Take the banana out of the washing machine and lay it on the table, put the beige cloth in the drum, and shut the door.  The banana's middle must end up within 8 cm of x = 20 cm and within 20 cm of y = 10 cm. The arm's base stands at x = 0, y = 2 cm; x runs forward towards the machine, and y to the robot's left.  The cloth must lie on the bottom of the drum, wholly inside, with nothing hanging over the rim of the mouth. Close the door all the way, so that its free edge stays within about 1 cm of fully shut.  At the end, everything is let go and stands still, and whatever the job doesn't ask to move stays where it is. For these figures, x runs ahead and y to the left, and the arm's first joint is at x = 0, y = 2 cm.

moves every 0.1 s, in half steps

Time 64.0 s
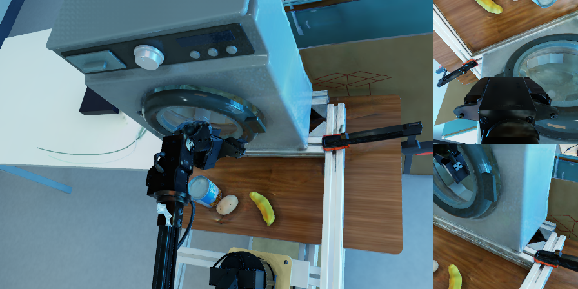C556 R444637317507590543587515453050

R493500495
R495500496
R496500494
R494500493
R495500496
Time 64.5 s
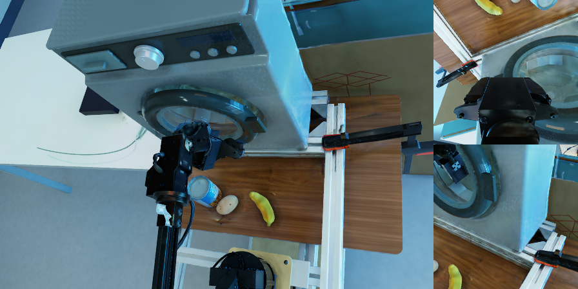C556 R443637317507591542587515454050

hold
hold
hold
hold
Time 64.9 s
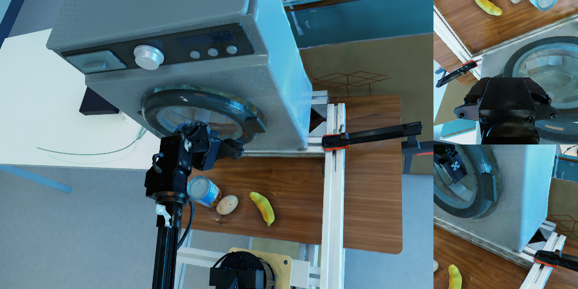C556 R443637317507591542588515454050

hold
hold
hold
hold
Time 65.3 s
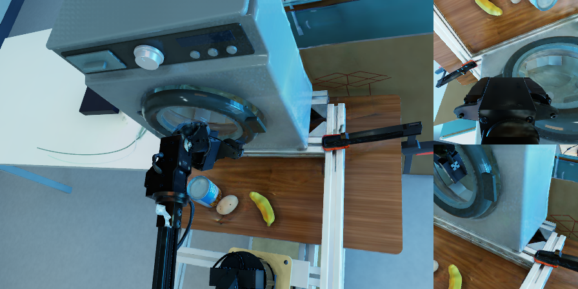C556 R443637317507591542588515454050

hold
hold
hold
hold
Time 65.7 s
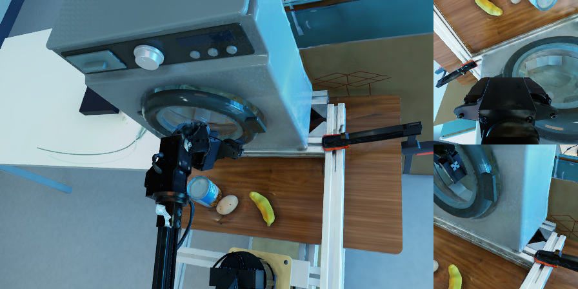C556 R443637317507591542588515454050

done
